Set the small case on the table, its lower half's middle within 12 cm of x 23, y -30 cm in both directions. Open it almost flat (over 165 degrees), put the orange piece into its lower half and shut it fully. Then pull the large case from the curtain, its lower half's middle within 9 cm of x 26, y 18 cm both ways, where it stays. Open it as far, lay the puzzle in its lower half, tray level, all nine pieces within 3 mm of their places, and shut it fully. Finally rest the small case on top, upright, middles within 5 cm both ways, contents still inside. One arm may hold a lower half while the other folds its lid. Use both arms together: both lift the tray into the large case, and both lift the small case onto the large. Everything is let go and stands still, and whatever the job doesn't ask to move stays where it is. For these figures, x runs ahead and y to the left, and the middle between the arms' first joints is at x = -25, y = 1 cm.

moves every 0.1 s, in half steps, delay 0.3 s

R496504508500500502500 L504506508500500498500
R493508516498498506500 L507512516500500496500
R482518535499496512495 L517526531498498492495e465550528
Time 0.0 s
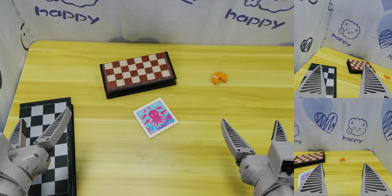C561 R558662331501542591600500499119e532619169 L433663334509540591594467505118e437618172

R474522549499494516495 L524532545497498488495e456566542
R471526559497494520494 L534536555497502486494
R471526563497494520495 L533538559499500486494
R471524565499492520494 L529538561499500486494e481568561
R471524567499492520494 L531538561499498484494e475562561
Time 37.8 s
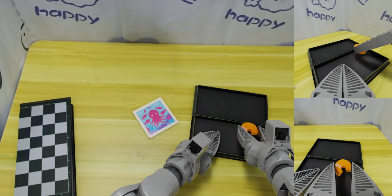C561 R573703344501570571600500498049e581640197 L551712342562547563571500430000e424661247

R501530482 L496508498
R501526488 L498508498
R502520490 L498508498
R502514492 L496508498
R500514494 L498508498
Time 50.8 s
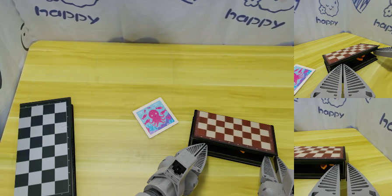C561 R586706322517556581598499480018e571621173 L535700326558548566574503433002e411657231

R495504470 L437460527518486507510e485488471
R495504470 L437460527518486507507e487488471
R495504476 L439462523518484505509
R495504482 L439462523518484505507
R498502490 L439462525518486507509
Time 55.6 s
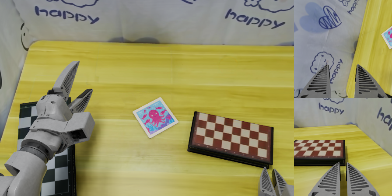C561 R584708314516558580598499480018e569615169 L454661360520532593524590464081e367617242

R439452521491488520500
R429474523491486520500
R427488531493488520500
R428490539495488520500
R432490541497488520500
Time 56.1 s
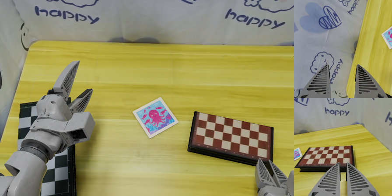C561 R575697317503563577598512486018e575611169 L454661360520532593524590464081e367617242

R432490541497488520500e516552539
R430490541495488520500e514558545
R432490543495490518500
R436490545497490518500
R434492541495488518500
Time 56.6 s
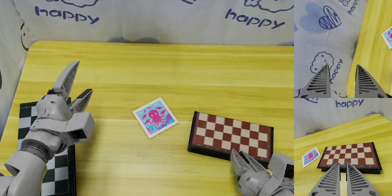C561 R557697324484567573595530494018e580619177 L454661360520532593524590464081e367617242

R434492541495488518500
R432492541495488518500
R434492541497490518500
R434490541497490518500
R433492535497490518500
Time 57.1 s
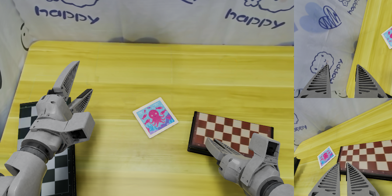C561 R539697332466566566589545500018e585631190 L454661360520532593524590464081e367617242

R433494533497490516500
R431494529497490516500
R431494529497492514500
R431494527497492514500
R431492529497492516500
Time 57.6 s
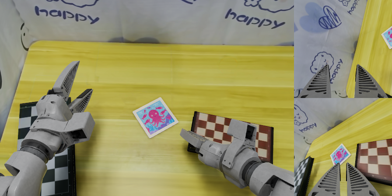C561 R521697339450563560580559505018e586641204 L454661360520532593524590464081e367617242

R431492529497492516500
R429492529497492516500
R427490529497492516500e466534554
R427490529497492518500e462532554
R425490527497490518500
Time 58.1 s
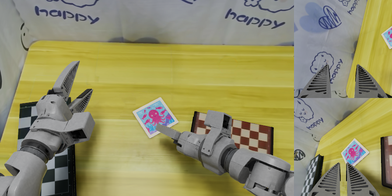C561 R503698344438558553571570507018e582649216 L454661360520532593524590464081e367617242

R427490527497490518500
R429490529497492516500
R429490527497492516500
R427490527497492518500
R427490527495492518500
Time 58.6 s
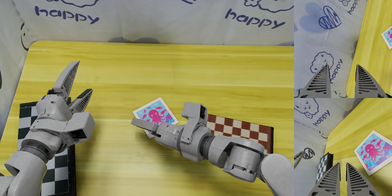C561 R485699348426550545560579509018e575655228 L454661360520532593524590464081e367617242

R427492525497492516500
R427492523497492516500
R433498513497494512500
R440500509498494508500
R456500504500496506500
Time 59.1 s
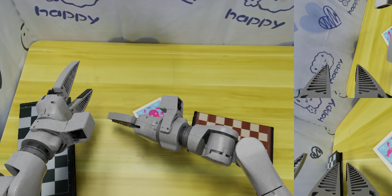C561 R466699353417541538547588509018e566659239 L454661360520532593524590464081e367617242

R466500503500498506507e472504507
R470502501500498504507e474504503
R472502497500498504505
R476500497
R482500499
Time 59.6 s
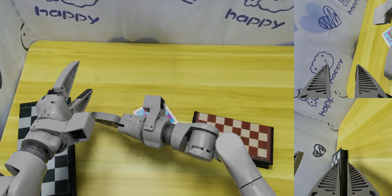C561 R454701353413536534541591509022e559660244 L454661360520532593524590464081e367617242

R488498503500500502500
R490500502
R490500502
R490498502500498502500
R490498502
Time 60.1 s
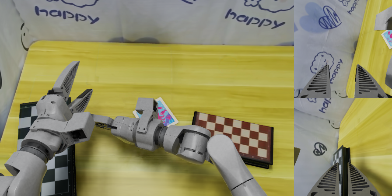C561 R449702352412534533539592509024e555661244 L454661360520532593524590464081e367617242

R490498502
R494498500
R498498504
R500498504
R500496504
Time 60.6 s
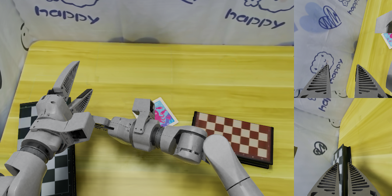C561 R447702351411534532538592509024e554661245 L454661360520532593524590464081e367617242

R500496504
R500496504
R500496504
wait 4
R494502502
R486506507
R473512513
R461514520
R459512520
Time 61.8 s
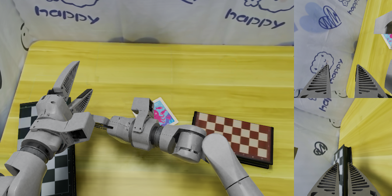C561 R446702352411533532538592509024e553661246 L454661360520532593524590464081e367617242

R465510520
R475508515500500500495
R482506511500500500495
R488502509500500500494
R492502504
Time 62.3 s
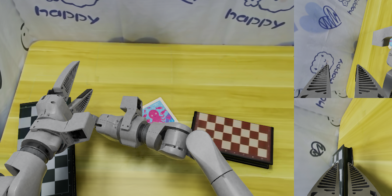C561 R437706356411534532538592509024e548661250 L454661360520532593524590464081e367617242

R496502502500500500491
R500502500500500500491
R500502500500500500494
R500500500500500500495
R500500500500500500495
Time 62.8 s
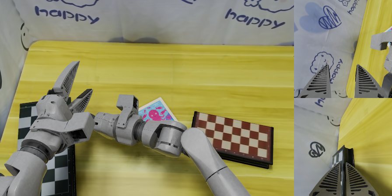C561 R435706357411534532538592509010e546660252 L454661360520532593524590464081e367617242

R500500500500500500495
R502500504500502500505
R506500508
R517500521
R525500531
R538500546500504500500
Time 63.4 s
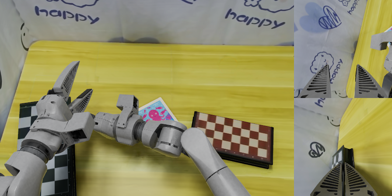C561 R435706357412534532538592509006e546660253 L454661360520532593524590464081e367617242

R542498552
R547498558500506500500
R549498560500506500500e503492534
R551498560
R547498560500504500500
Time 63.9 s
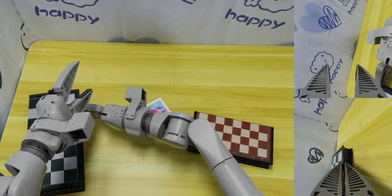C561 R442706366412534534539592508006e548659258 L454661360520532593524590464081e367617242

R549498562
R551498564502506500500
R553498564
R553498564500506498500
R551498562
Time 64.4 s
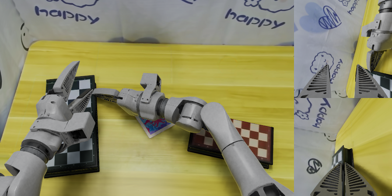C561 R453706380413533537538592507006e549656268 L454661360520532593524590464081e367617242

R542498554500504500500
R534498541
R525498531
R523500527502502498500
R521500525
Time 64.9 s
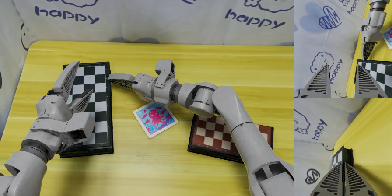C561 R465706394415533541539592505006e551651278 L454661360520532593524590464081e367617242

R517500519
R515500517
R511500514
R509500512
R508498510
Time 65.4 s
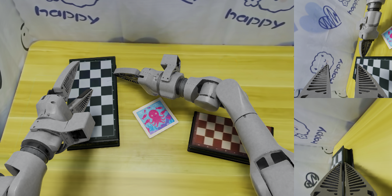C561 R469706399415534542539592506005e551648283 L454661360520532593524590464081e367617242

R508500510
R508500510
R506500508500502500500
R504500504
R502500502
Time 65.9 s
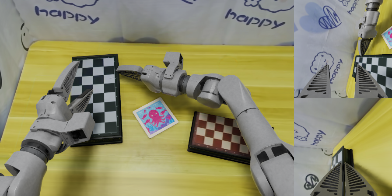C561 R471706402416534542539592506005e551646286 L454661360520532593524590464081e367617242

hold
hold
R500494502 L504504494
R498490500500500496500 L508510490500500502500
R494478498500500492500 L513518481498500504500
R492468496500500490500 L513524475
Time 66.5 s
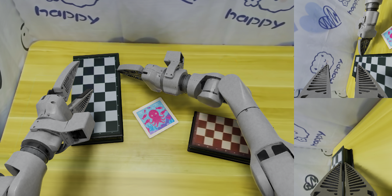C561 R472706402416534542540592506005e551646286 L454662360520532593524590464081e367617242

R488460493501500488500 L519528469496500504500
R484458493501498488500 L521534467496500504500
R480458491501498488500 L521532469496498504500e525546487
R478456493501498486500 L521536469496498504500e529548479
R474456491501498486500 L521540467494498502500
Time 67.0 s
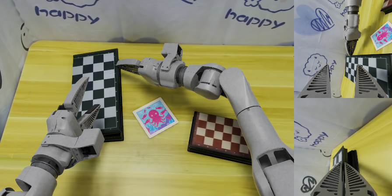C561 R471700403420542543549587506005e552648284 L460670352521536591521589460081e370622242

R472456491501498486500 L520542465494498504500
R472460491502498490500 L519538467494498504500
R474466493502498492500 L515532475496498504500e525528471
R480472495502498494500 L511528479e519520467
R484476497 L513532473494500500500
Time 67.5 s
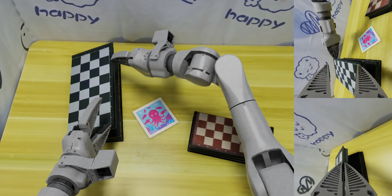C561 R467691403427552544561579506005e549648283 L467680342520541589518588455081e376632239

R486480501 L513530473494502500500
R490484500500498500500 L509520482
R492488498500498498505 L507512488498500502500e513510475
R492488498 L508508492e515510473
R494490498 L506508492
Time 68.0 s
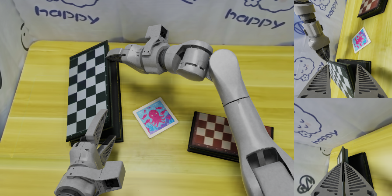C561 R465688402429555544564577507004e546648283 L470686337519544588516587453081e380637234

R494492498 L504506492
R494492498 L502504494
R494492498 L504506494500500502500
R496494498 L504506494
R496496498 Le505500484
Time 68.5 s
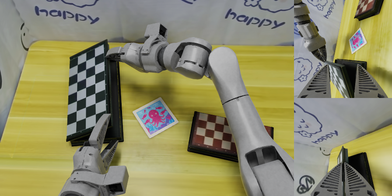C561 R464687402430556544565576507004e546648284 L471689335519545587516586452081e383639231

Le501498484
hold
hold
L498496502
L498496502
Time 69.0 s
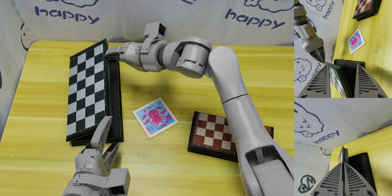C561 R464686402429556543564576508004e546648284 L472690334518546587515586452081e384640229

hold
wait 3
L498504506502498502500
L495506512504496504500
L491514526506494506500
L488518541510490508500
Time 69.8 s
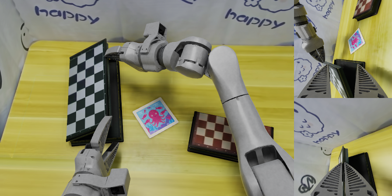C561 R464686402429556543564576508004e546648284 L472690334518545587515587452081e385640228

L486514551510490508500e540532500
L488510553506492506500e532526505
L494502548
L496496546
L497492534
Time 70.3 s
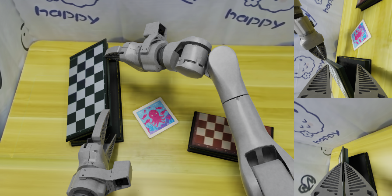C561 R464686402429556543564576508004e546648284 L469693342510540591513590458081e390645229

L501494520
L502496508
L502496504
R502500500500500500524 L502496502
R502500500500500500524 L502496502
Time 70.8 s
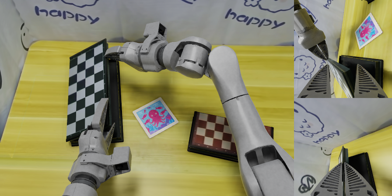C561 R464686402429556543564576508004e546648284 L468692350509540591512591459081e392647233

R502502502500502500516
L500496502
R502502502
R502504500
hold
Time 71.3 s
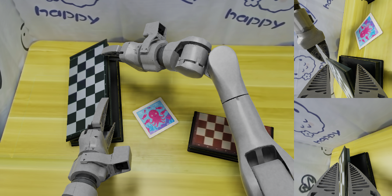C561 R463685402429555543564576508025e546648284 L468692350509540591512590459082e392647233

R508498498
R514492493
R523486483500498498500 L498496500504498502500e509504488
R529484475498494496500 L496492502506498506500e513508485
R531490473496490494509 L494486502513494511495
R531494473496488490509 L490478502519492517495
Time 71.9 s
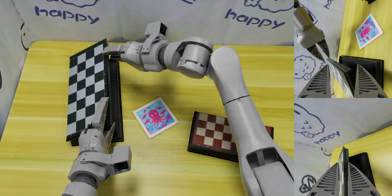C561 R465684401429556544565576507026e546648284 L468691351509539592512591460082e393648233

R531496477495486488513 L482474503521488521490
R531500477495484486509 L474468507523486523490
R531502479495482486513 L468468509523482523490e557524473
R529500477495480486509e550462540 L464468510521480525490e563522467
R531500475493480484514e554456542 L460478504517480525490
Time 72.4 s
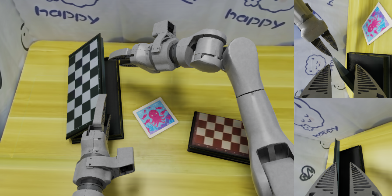C561 R472684393430562534569572511038e551646287 L465685352499526597502597474071e400651230

R548498488495484482510 L456484504515478523490
R541498486495484484516 L450484506513478521490e555512478
R531498481495484488512 L456486506511482518490e553508470
R525498485496486490507e535460528 L474502497505488514490
R516496491498492492500e539466520 L488508497502494508491
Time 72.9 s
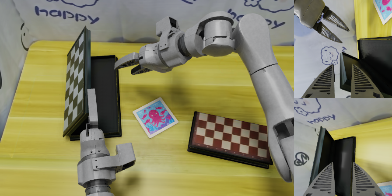C561 R478686386434573519575564519058e559637295 L455677355479505598483598491050e412656227

R524488507500496494510 L484502503502494506490
R520492499500494494510 L480500507502494506490e518502491
R514496491498492494506 L482500507502494506490e521500485
R512498493498494494500e525470515 L494506502500498504493
R510496496498494496500e531466515 L496508502498498504500
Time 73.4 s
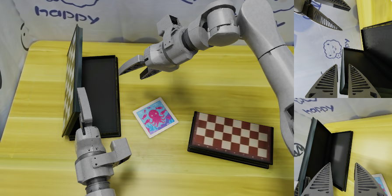C561 R482686382438578510577559524072e564630301 L449675356471497596475597495029e419657224

R515486511 L496506502
R510488508502498498500 L498506506
R506496496500496496500 L496504508500502502500
R506498496e520474509 L498504508e511498483
R502496500e522478507 L500508504498500502495e515498481
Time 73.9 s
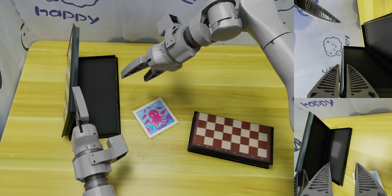C561 R485687380441580505578556527075e568625304 L446674357468495595472596495020e422658223

R507486514 L508510498496500500495
R500490506 L506508498498500500492
R498496500 L504508498498502500493
R498496500 L504506498498502500495
L504506498498500500495
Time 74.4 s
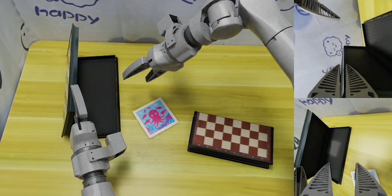C561 R486687379442581504579555528075e570622305 L445674359468495595471596496013e423658222

L502504498
L502504498
hold
L500502498500500500505
hold
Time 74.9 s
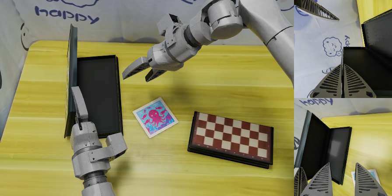C561 R485687379442581504579555528075e570622305 L446675359468495595471596495004e423657221

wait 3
R506500494498496498505 L492500498500500494500
R512502489496492494505 L484498499502500490500
R517502485496490490510 L478498499501500484500
R519502483496488490508e505460522 L476498499501500482500
R521502481496486490511e507454522 L476498499501500482500e487490477
R528490495498488490508 L476500499501502482500e487490477
R528496493497488488511 L474502497501500480500
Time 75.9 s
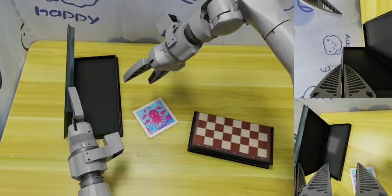C561 R487688375445584498579553531083e569619307 L443674358468496595479598497004e421657220

R525504483497486488508 L474502497501500480500
R525502483497486488511 L474502499501500480500
R528496489497486488508e499432524 L474502499501502480500
R533494487495482484517e487414529 L462506498501502470500
R537488486497478482514 L452508494502502462500
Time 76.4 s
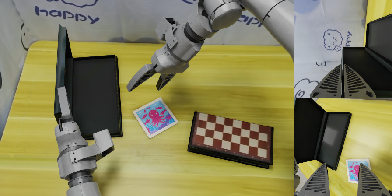C561 R492689369453587488579548538098e568609312 L437673358467500595495600499004e417654216

R526480497499482486511 L452512494504502460500
R518490495500486490505e475454515 L456514494504502460500
R510494502500494494500 L458520494502502460500
R502492508 L460522492502502460500
R504498506 L460526492504502460500
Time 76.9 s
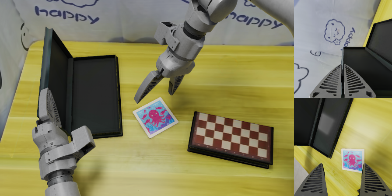C561 R499691362466591476578541547117e566594317 L425674357468506595524597502004e410649209

R506502502e502474502 L462528494504502460500
R506502502e502468504 L464530494502502460500
R495490512 L466532494504502462500
L466536495504502462500
R508506498 L468538495504502460500
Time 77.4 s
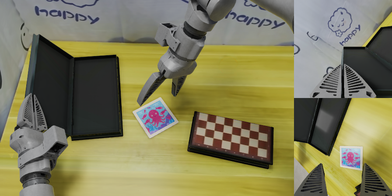C561 R501691362468592476578540548118e564590318 L413680356472514595556582505004e405642201

R508506498e502468502 L470540495504502460500
Re500462502 L472542495504500462500
R490488510 L476542497506500462500
L476544499506500462500
R506504498 L480546501504500462500
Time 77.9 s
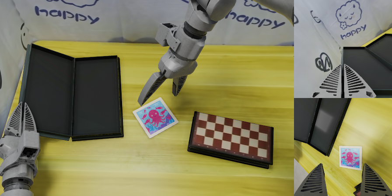C561 R501691362469592476578539548118e564586318 L405690354479520596582557506004e403639198

R504504498e498472502 L482542503505500466500
Re496468502 L488526503503502478500
R494492506 L492520504503500482500
L492520502503500482500
R504502498 L492520504503500484500
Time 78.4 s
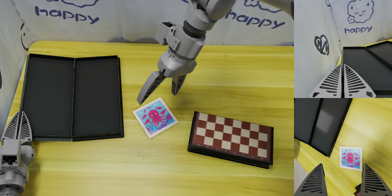C561 R501690362469592476578540548118e564583318 L400701354486522596596528508004e403640199

R504502500 L492512504503500488500
Re494476500 L492508504504500490500
Re494474500 L492506502502500492500
R496494504 L494506502502498494500
L494506502502498494500
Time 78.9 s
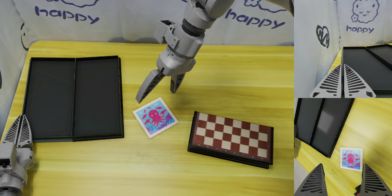C561 R501690362468592476578540548118e563580319 L399706354489523597599513508004e403642201

R504502500 L494506502502500494500
L494504502502500494500
Re494480500 L494504504502500494500
Re494480500 L496500504
R496496504 L496496504
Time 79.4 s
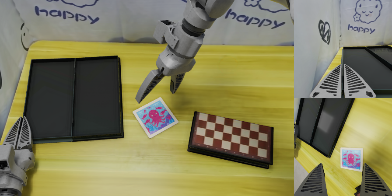C561 R500690363468592476578539549118e563578319 L398709353491523597599507508004e404643202

L494494502
R504504498 L494494502
R504504498 L496496502
L496496502
L496496502
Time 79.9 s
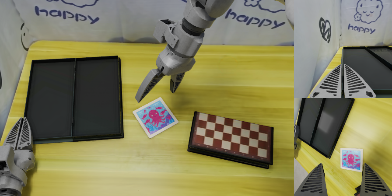C561 R500690363468592476578539549118e562576319 L398710354491523597600504508004e404643203

L498496502
L498496502
hold
hold
hold
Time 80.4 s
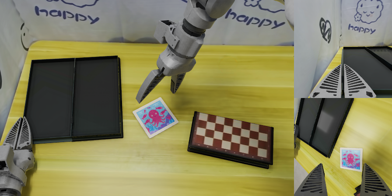C561 R500690363468592476578539549118e562576319 L398710354491523597600504508004e404643203

hold
L500498500500500500521
L500500500500500500521
L500500500500500500515
hold
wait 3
